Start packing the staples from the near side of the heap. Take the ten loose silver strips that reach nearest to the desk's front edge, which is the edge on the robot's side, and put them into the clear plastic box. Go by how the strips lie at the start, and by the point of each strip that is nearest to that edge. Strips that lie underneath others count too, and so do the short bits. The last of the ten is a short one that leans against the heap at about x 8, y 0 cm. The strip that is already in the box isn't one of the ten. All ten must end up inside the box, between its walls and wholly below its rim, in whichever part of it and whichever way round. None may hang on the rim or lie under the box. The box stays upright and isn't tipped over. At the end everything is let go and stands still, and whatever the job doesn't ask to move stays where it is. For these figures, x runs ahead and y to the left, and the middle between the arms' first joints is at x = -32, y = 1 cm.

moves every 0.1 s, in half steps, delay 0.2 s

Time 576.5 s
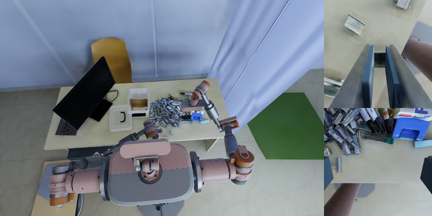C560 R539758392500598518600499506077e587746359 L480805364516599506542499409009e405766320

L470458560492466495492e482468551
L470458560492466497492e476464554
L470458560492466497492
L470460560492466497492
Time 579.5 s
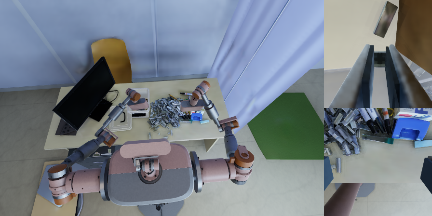C560 R539758392500598518600499506077e587746359 L452804418522597500597478505009e395743347

hold
hold
L502500502500500500514
L502500502500500500510
L500486502
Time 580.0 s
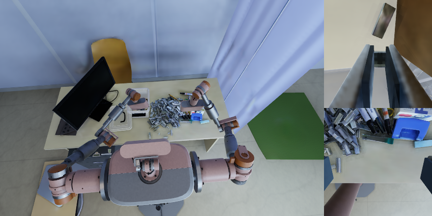C560 R539758392500598518600499506077e587746359 L452803419523597501597477505013e395743348

L500474500e470478520
L502444502e464464529
L496420502
L500402500
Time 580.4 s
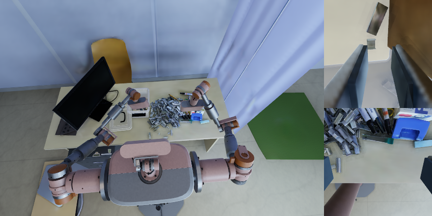C560 R539758392500598518600499506077e587746359 L453799418523597500597477505020e393740349

L506394496
L526406474506512498500e480462523
L546422449508522499500e477472516
L550438442508526499510
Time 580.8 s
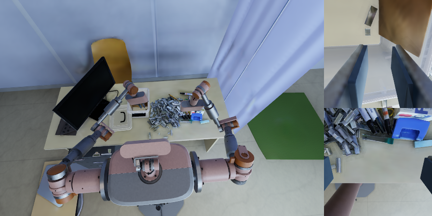C560 R539758392500598518600499506077e587746359 L454780417523597501597477503019e391734354

L548448443510524499510
L537466459506516498500
L524480474504510498500e489480511
L511490487e485480511
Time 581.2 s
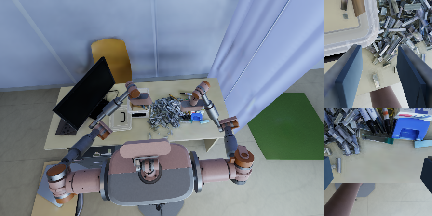C560 R539758392500598518600499506077e587746359 L463767406524597503596476486029e389730356

hold
hold
hold
hold
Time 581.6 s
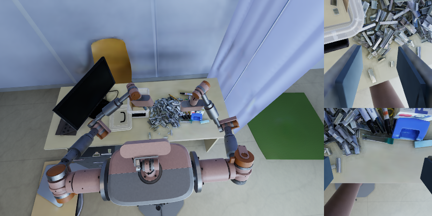C560 R539758392500598518600499506077e587746359 L466765403525597503595476482029e388729357

L504504500500502500500e504500500
L508516495502510500500e504510494
L515532485504520500500e507522488
L524546476508528501500e509536481
L530558468510536499500e510546475
L537564461510544497500e510552469
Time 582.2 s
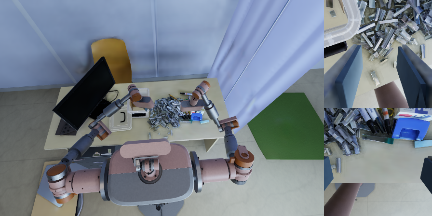C560 R539758392500598518600499506077e587746359 L467770402525597504593477472029e388732355

L542570453512548497500e515556463
L548572443514550497500e515560457
L551570438516552495500e515560453
L553566432517556493500e516560449
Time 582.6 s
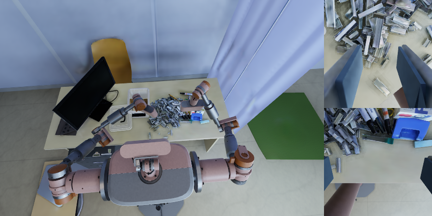C560 R539758392500598518600499506077e587746359 L475783394528596504578480440029e391742349

L553560430517554493500e518556447
L553552430517550493500e518552447
L551544430517548493500e516546449
L547536433515544491500e514540451
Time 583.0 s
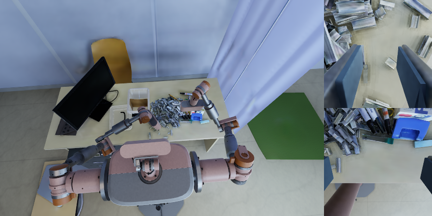C560 R539758392500598518600499506077e587746359 L486796381534594504546488412029e394754338

L542528441513538493500e513534455
L536522450513530493500e513528463
L527514464508522495500e508520473
L514508479504512498500e505510484
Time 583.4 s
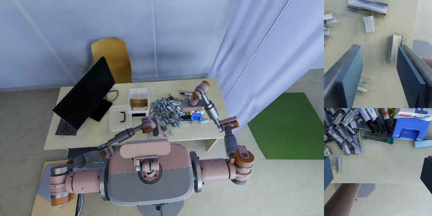C560 R539758392500598518600499506077e587746359 L495803368540592503516497401029e397762329

L505502490e502504494
hold
hold
hold
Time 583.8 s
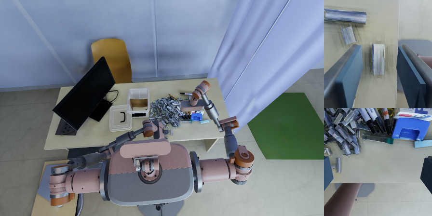C560 R539758392500598518600499506077e587746359 L498804364542591503508500400029e398764326

hold
L502508500
L502514500
L502522500
L502528500e510518471
L500518500e514518469
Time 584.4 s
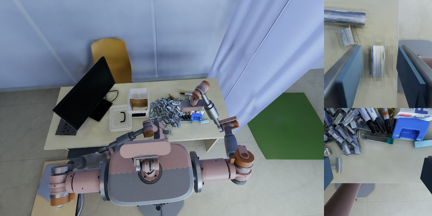C560 R539758392500598518600499506077e587746359 L498806364542591503508500400029e398765325

L500514498
L500518500
L500516500
L500512500
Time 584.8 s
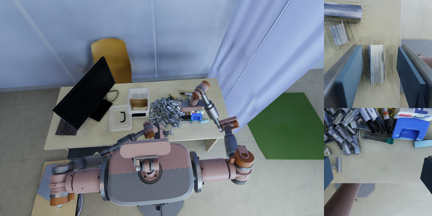C560 R539758392500598518600499506077e587746359 L499809364542591503507500400029e400767321

L500506502e505508486
Le505506488
L500500500500500498471
L500500500500500498471
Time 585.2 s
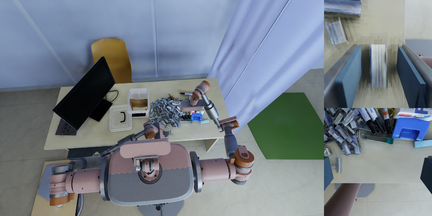C560 R539758392500598518600499506077e587746359 L499812364542591503507500400029e400768320

L498500500500500500490
L500500500500500500490
L500500500500500500490
L500490500
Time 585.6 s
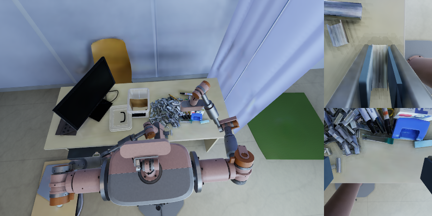C560 R539758392500598518600499506077e587746359 L499812364543590504507501400011e401768319

L500480500
L491464509498492500490
L482448521494486502490
L473448536492476501490
L465456546490468501490
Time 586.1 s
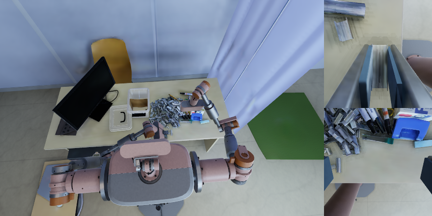C560 R539758392500598518600499506077e587746359 L497807365541591503511499401011e401767320

L462458547490468503490
L462458547490468503490e487476539
L462460547488466501490e477470546
L460460549490466503490
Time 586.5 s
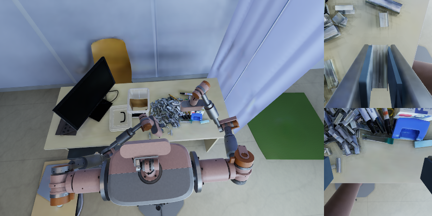C560 R539758392500598518600499506077e587746359 L490798374539592505533491406011e402764324

L460462547490466503490
L461462545488468503490e479466545
L463462545488466503490e470458552
L462462547490468503490
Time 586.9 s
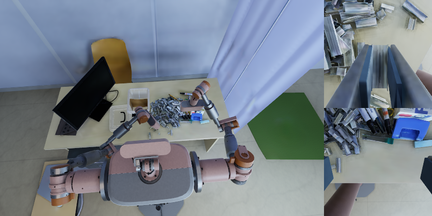C560 R539758392500598518600499506077e587746359 L482790383536593506556484419011e400759332

L462462547490468503490
L463462545488466503490e479458543
L465460544488466503490e468450550
L460460547490468503490
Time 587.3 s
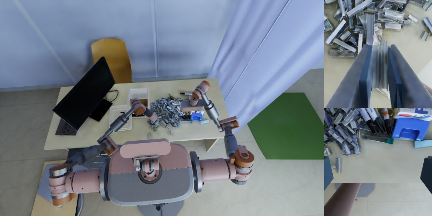C560 R539758392500598518600499506077e587746359 L474782392532595506575478438011e397752340

L460462547490468503490
L463462545488466503490e479448539
L463462545488466503490e471440542
L458460547490468503490
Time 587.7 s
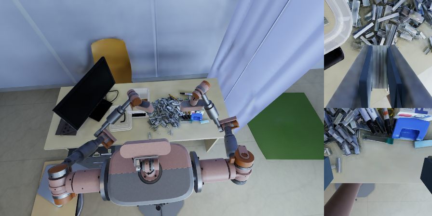C560 R539758392500598518600499506077e587746359 L466775401528596505589476461011e393743348

L458458549490466503490
L460458547488466503490e484438533
L465464542490472503490e478438532
L469468538494478504490
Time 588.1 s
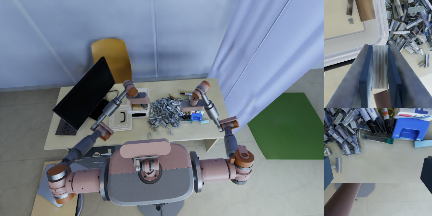C560 R539758392500598518600499506077e587746359 L459768410525597503596476484011e390734354

L478480526496484502490
L487486515496490500490
L494494506e487478509
L498498502e485484507
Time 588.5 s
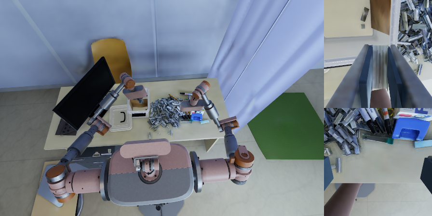C560 R539758392500598518600499506077e587746359 L453762417523597501597477503011e388724359

hold
hold
hold
hold
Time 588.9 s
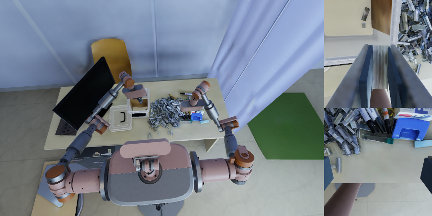C560 R539758392500598518600499506077e587746359 L452761418523597501597477504011e387723359

L505550508e509524491
L509664519500498498490e523578464
L504754506498498500490e531618438
L497724484498500504490e528598442
L497608482e512546471
L502522494
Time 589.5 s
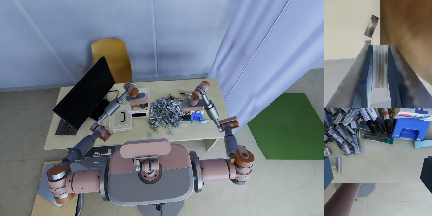C560 R539758392500598518600499506077e587746359 L453789421524597502597476505011e390734354

hold
hold
hold
hold
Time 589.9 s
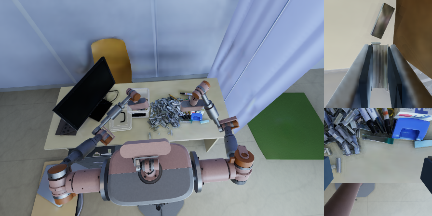C560 R539758392500598518600499506077e587746359 L453803419522597501597478505011e391740350

L500500500500500500514
L500500500500500500510
L500488500
L500476500e477478516
L500444500e470466524
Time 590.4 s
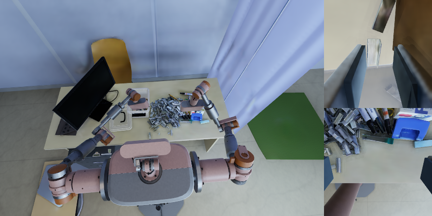C560 R539758392500598518600499506077e587746359 L453803419522597501597478505023e391740350

L496420500
L500402498
L504394494500504500500
L524406472504514500500e484458523
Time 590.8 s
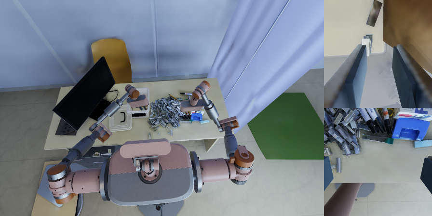C560 R539758392500598518600499506077e587746359 L453790418522597501597478504021e388734354

L540422447506522500500e483470515
L541438437506526500513
L543448437504524500513
L531466454502516500500
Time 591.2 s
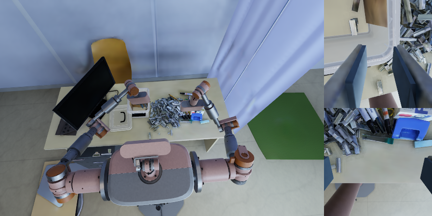C560 R539758392500598518600499506077e587746359 L459772411522597501597478493026e386727358

L520478471502510500500
L509490487e496492504
L502498496e492492503
hold
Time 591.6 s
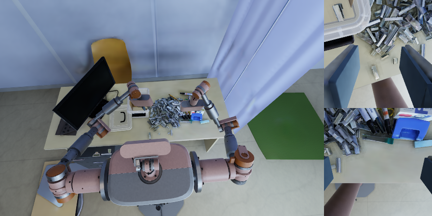C560 R539758392500598518600499506077e587746359 L464766402522598500596478483034e387727358

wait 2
L502502498500502500500e500502498
L504510496502508500500e502508496
L507520490504518500500e504514494
L511532485504526502500e507518490
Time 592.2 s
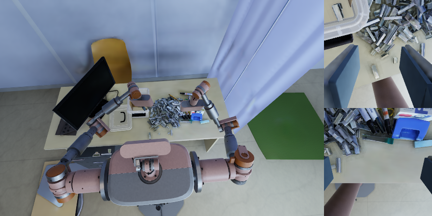C560 R539758392500598518600499506077e587746359 L464766402522598500596479481034e387726358

L513540481506532502500e511524489
L518546477506538502500e511528485
L520550471506542502500e515532483
L522552468508546503500e516534479
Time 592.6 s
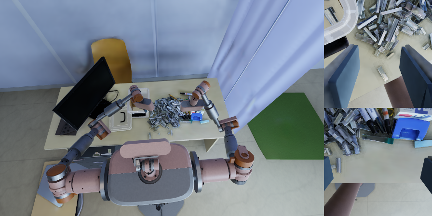C560 R539758392500598518600499506077e587746359 L466772399521598500590481460034e388730356

L525556464510550503500e516536477
L527558460508552503500e518538475
L527556458508554501500e520538473
L529554456508554501500e518538473
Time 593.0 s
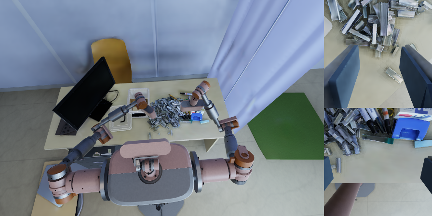C560 R539758392500598518600499506077e587746359 L471783393518598499569486429034e392737352

L529552456508554501500e518534473
L529548456508554501500e518532473
L527544456508550501500e516532473
L527538458508544499500e514528475
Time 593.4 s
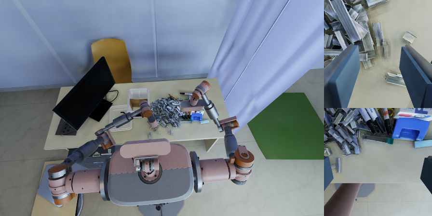C560 R539758392500598518600499506077e587746359 L477794384517599498534492406034e395744347

L523534462506540498500e512526477
L520528467504536498500e514520479
L518522473504528500500e511516483
L513516481504520500500e509512489
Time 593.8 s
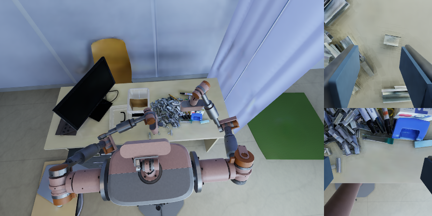C560 R539758392500598518600499506077e587746359 L482802376517599498501498400034e398749342

L507508488502512498500e503508492
L502504494e500504496
hold
hold
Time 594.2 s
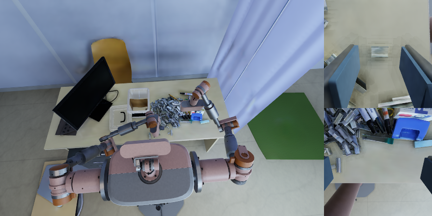C560 R539758392500598518600499506077e587746359 L484805373517598498488500401034e400752340

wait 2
L498508500
L498514502
L496522502500502502500e514518479
L496528502e516524473
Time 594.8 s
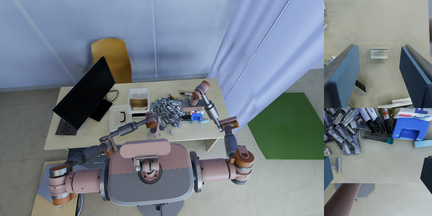C560 R539758392500598518600499506077e587746359 L485805373518598498487500401034e400752339

L498518498
L500514498
L500518500
L500516500e511514481
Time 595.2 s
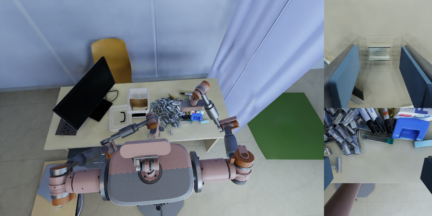C560 R539758392500598518600499506077e587746359 L484810373517599498486500401034e402756335

L500512498e514516479
L502506498
hold
L500500500500500500466
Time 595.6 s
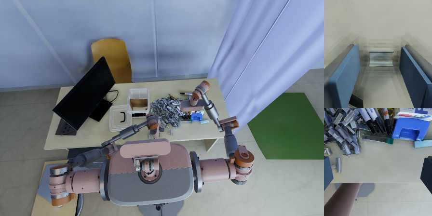C560 R539758392500598518600499506077e587746359 L484813373517599498486500401034e403757333

L498500500500500500466
L498500500500500500483
L500500498500500500483
L500500500500500500483
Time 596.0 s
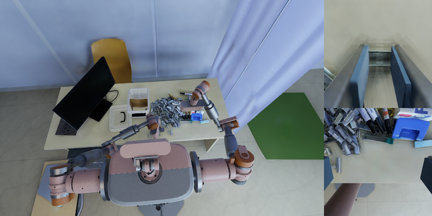C560 R539758392500598518600499506077e587746359 L484813373517599498487501401018e403758333

L500490500
L500480500
L500454500
L500434500
L495418514498490500490
L486412523496478500490
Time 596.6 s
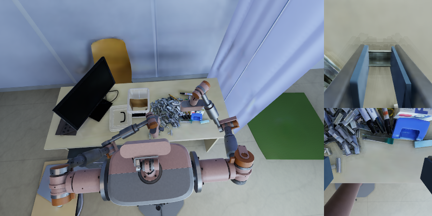C560 R539758392500598518600499506077e587746359 L483807373516599498486500401018e404756334

L482434533496470500490
L477460536496466500490
L475470536496464500490e480480525
L473474536496464500490e472476530
